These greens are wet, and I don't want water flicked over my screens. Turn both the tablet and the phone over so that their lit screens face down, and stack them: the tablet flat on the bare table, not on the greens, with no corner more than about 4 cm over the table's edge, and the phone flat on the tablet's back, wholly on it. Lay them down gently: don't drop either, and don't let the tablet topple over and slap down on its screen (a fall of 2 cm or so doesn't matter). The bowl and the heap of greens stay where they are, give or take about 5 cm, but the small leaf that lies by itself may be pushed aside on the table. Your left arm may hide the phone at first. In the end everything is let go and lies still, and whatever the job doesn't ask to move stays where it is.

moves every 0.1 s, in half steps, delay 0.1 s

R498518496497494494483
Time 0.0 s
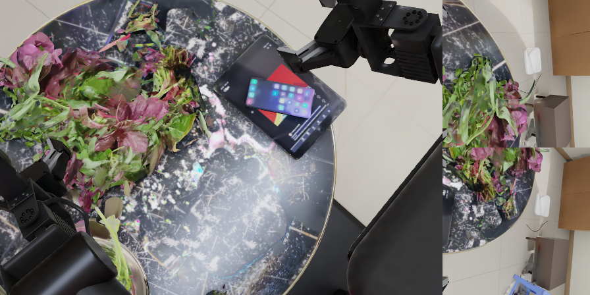C577 R528660342436560548558497581107e621652275 L412692294450558564579499562107e495656198

R497534492496488490483
R494554486493480485486
R494566480490476482500
R497546489494484486500
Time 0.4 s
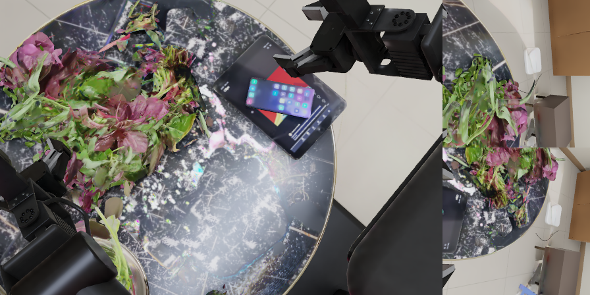C577 R527670339437569536547497588089e624650281 L412692294450558564579499562107e495656198

R497546489493484485500e517486558
R493556485491478483500e516482570
R499546499495484485500
R496538493494486489500
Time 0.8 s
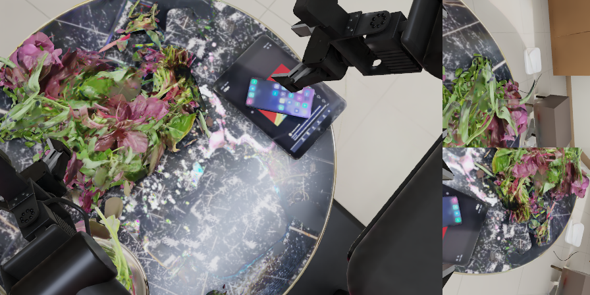C577 R527680337441577525536497593089e627648292 L412692294450558564579499562107e495656198

R496536490494486489500
R497536492496486490500
R496528493496488493500e504486540
R498520496497492494500
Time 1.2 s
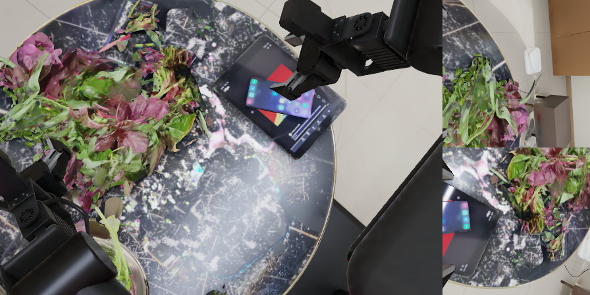C577 R526687334444581516527500596089e627646298 L412692294450558564579499562107e495656198

R499516501500494494500
R496514499498496496500
R497512497498496496500
R499512499498494496500e504488528
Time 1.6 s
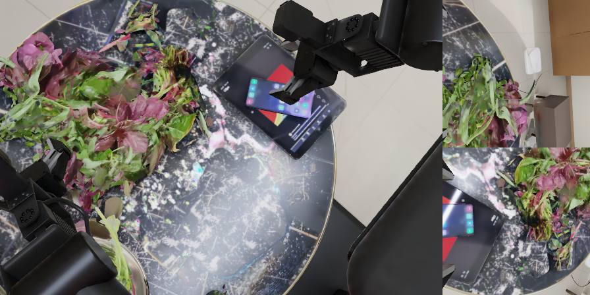C577 R526690333446583514524500597089e627645303 L412692294450558564579499562107e495656198

R499512499498494496500e505484532
R499512504501496496500
R497508500
hold
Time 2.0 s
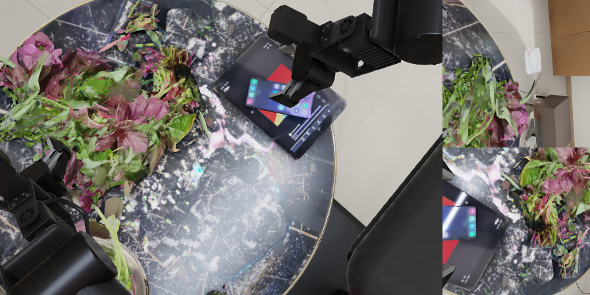C577 R526692332448585511521500598089e627643306 L412692294450558564579499562107e495656198

hold
R502500504
R502500504
hold
hold
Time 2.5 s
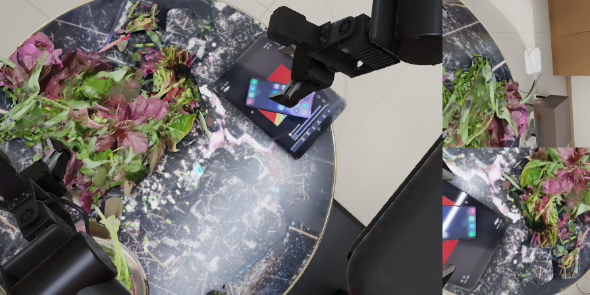C577 R526692333448585511521500598089e627643306 L412692294450558564579499562107e495656198

hold
R499516501
R499532501
R501558496
R503572494
R505576491
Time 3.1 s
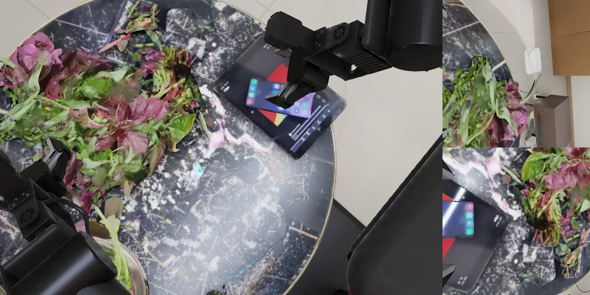C577 R525701334447584512521499598089e628643306 L412692294450558564579499562107e495656198

R504568493
R503550491
R503540494
R498532496
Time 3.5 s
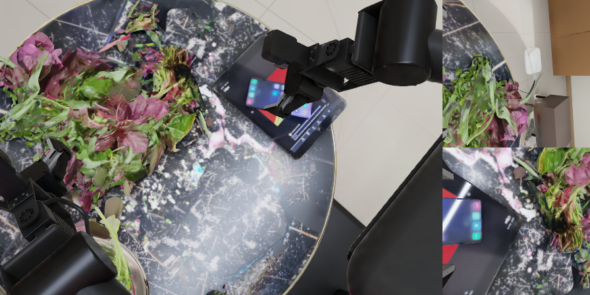C577 R525712334448585512521499598089e628643306 L412692294450558564579499562107e495656198

R498530496497502500500
R497522497
R497514497
R497510497
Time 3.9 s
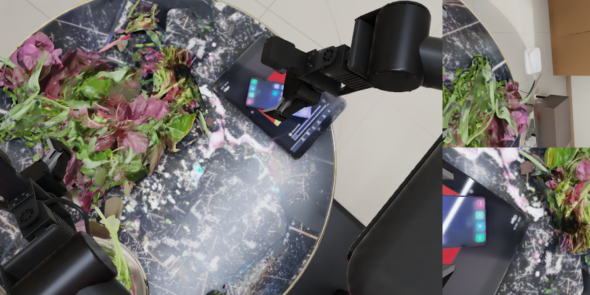C577 R526717334449585512522500598089e628643305 L412692294450558564579499562107e495656198

R496510496
R496512496
R497508497
R497508497
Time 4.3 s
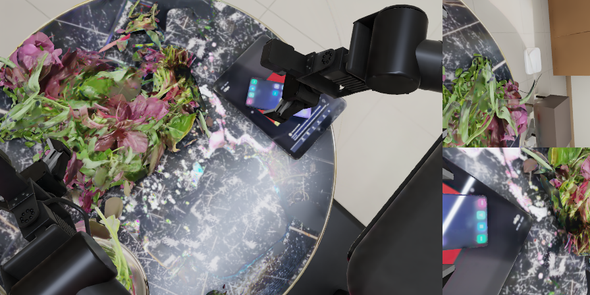C577 R526719334449585512522500598089e627644305 L412692294450558564579499562107e495656198

R497510497
R496508496
R496502496
R496498499
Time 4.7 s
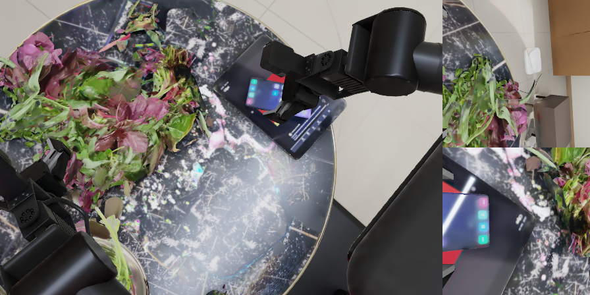C577 R526721334449585512522500598089e627644305 L412692294450558564579499562107e495656198

R496498499
R497498497
R497498497
hold
R499500499500500500460
R499500499500500500460
R499498499500500500460
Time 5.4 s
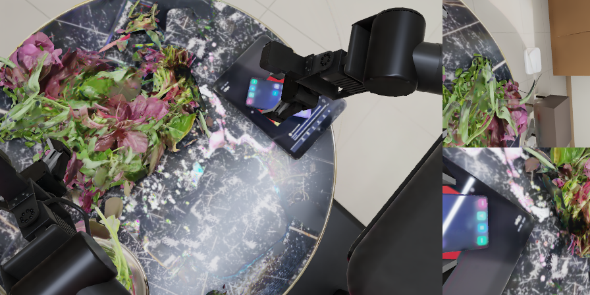C577 R525721333448585512522500598067e627644305 L412692294450558564579499562107e495656198

R500500500500500500460
R499500501500500500460
R500500500500500500460
hold
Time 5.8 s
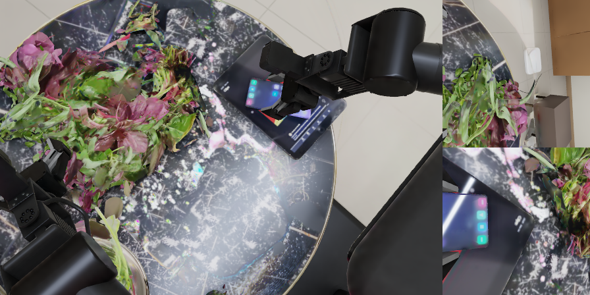C577 R525721333448585511522500598067e627644305 L412692294450558564579499562107e495656198

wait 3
R500474500497500500490 L508478497506500494487
R500450500496500502490 L515454493510500490487
R497416506493500504490 L522430488515498484489
R502398504490502504490 L529420487519496480500e498500484
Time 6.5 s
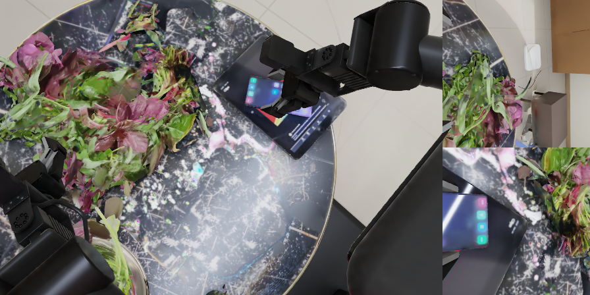C577 R525712332448585507522505597067e627644305 L415685293454558567578490561094e496656197

R494394506489502506490 L532426489521496478500e501500482
R489400503487502507490 L529444481519498480500
R473416496483504509490 L536460485523496475500
R462426494479504510490 L544470486525496474500
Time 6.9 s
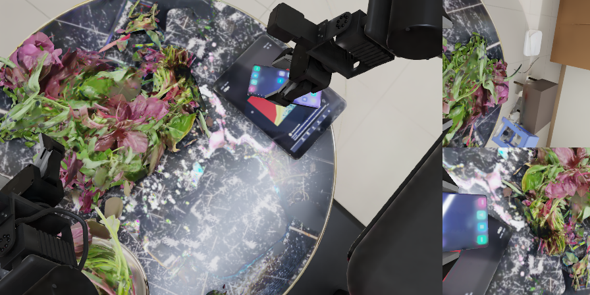C577 R524693331445584499523516596067e624644306 L422672291462554576574468559094e499656196

R453442486472504512490e445520508 L549482489525496471500e539508491
R446450484469506515490e442518509 L548486487526496470500e538506483
R444464483468506514490 L543496483525496471500
R440468476465506514490 L545496485523496473500
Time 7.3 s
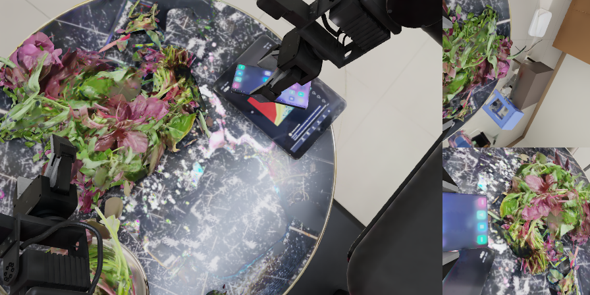C577 R514684325438577482523539589067e614648307 L433668290472545585564443552094e507658195

R437470473464506512490 L546498486522496471500
R439474475464506512490 L544500486522496471500
R437474473462506514490 L545502488522496471500
R437474470462504514490 L546504486522496471500e536496454
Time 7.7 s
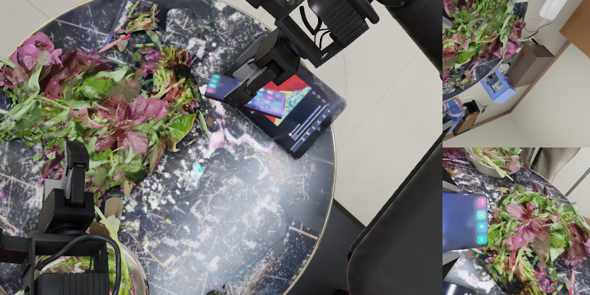C577 R502679319431564466521563575067e603651307 L442665289478534591549423540094e514658190

R438472472462504514490e465502505 L546504486522496471500e537494452
R438472472462506514490e473500508 L549508486521498473500
R441478469464504512490 L552504489521498473500
R441478466464504512490 L551500490522498471500e539490459
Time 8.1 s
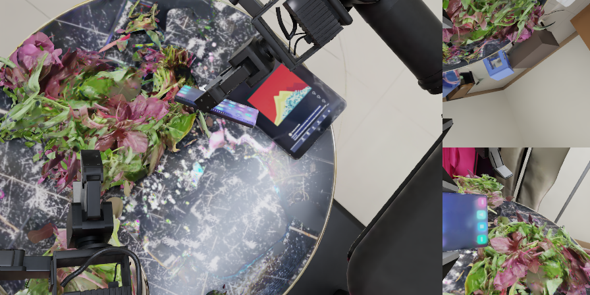C577 R490674313424546454517582555067e596652306 L451664287481522596532409527094e522657182

R437470465462504514490 L551500490522498471500e536488457
R438472466461504512490e478498506 L552504489522498471500
R438470466462504514490e483496512 L554502490523498470500
R450482469468502511490 L549500492521498473500e532484467
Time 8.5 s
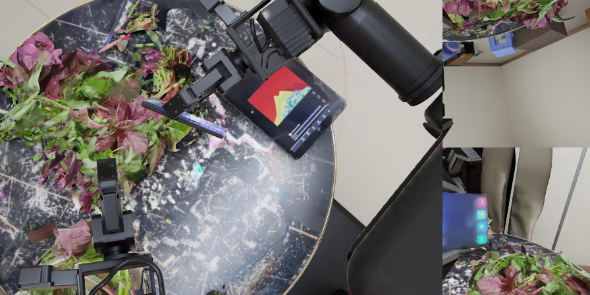C577 R478668306419525447510595530067e589653304 L460662285482508598513401510094e529655176

R467488480478500506490 L534504493512500484500e510488463
R470484482480502506490 L524506495507502490500
R469484487482502508490e496494516 L517502497507500490500
R470484482480502509490e500492520 L516502498505500491500e492492470
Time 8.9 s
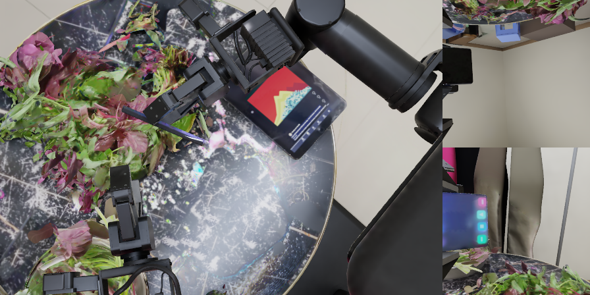C577 R470664302417511445504599514067e586653304 L465662284483502598504400503094e531653171

R481496488486500503490 L513502498504500493500e482490461
R486496489490500502490 L514504500501502496500
R484490493492500503490 L508502500
R486488495492500503490e500494517 Le475492471
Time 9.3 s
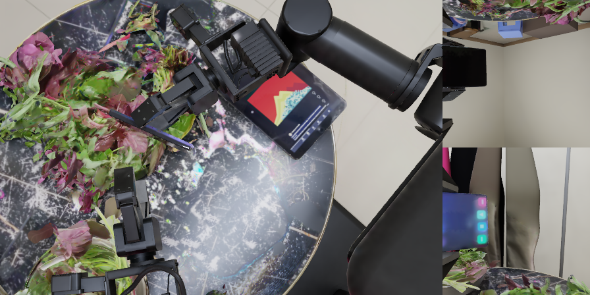C577 R467664300417506445503600507067e586652306 L467662284482501598500400501094e529651167

R487492493492500503490e503492520 Le467490463
R491498495494500503490 L508504500
R490496493494500503490 L507502501
R490494496494502503490 Le470490471
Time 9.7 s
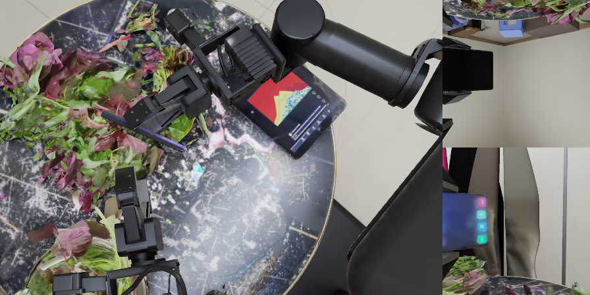C577 R465663299416502445501600502067e585651307 L467662284483500599500400500094e526650163

R491494497e502496510 Le467490468
Re505494513 L507502498
hold
R501496501
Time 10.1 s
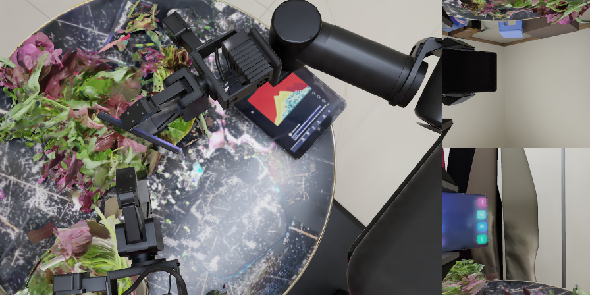C577 R464663298416500446500600500067e585651308 L467662284483501599500400501094e523650161

R501496501
hold
hold
hold
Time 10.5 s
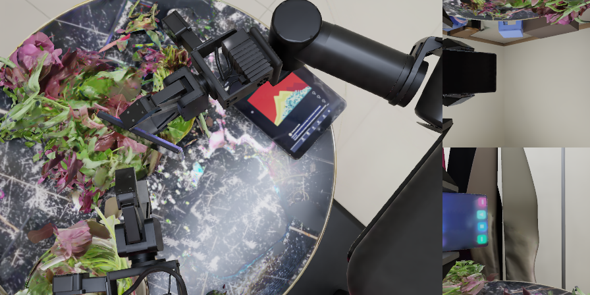C577 R464662298416500446500600500067e585651308 L467662284482500598500400500094e523650160

hold
hold
L509500520
L515500534
L514498532
